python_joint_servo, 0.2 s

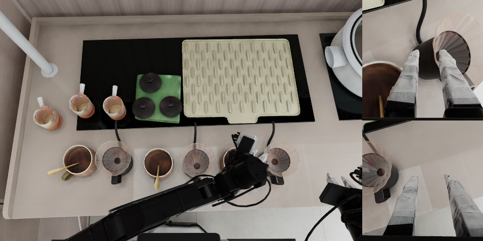R joints -25 55 -44 27 9 -4, 215 -395 186, 69 -19 -70, -27 -96 0, 34. L joints -68 141 -117 6 17 -38, 289 -232 107, 53 -64 -55, -45 -77 46, 24. Camera 154 -1 853, 30 -1 -95, 0 -100 1
right.servo_j([-0.432, 0.958, -0.767, 0.467, 0.155, -0.064])
right.gripper.move(0.034)
left.servo_j([-1.186, 2.457, -2.039, 0.101, 0.304, -0.661])
left.gripper.move(0.024)

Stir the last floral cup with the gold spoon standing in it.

right.servo_j([0.065, 0.969, -0.790, 0.537, -0.218, 0.248])
right.gripper.move(0.035)
left.servo_j([-1.188, 2.280, -1.797, 0.032, 0.338, -0.660])
left.gripper.move(0.025)
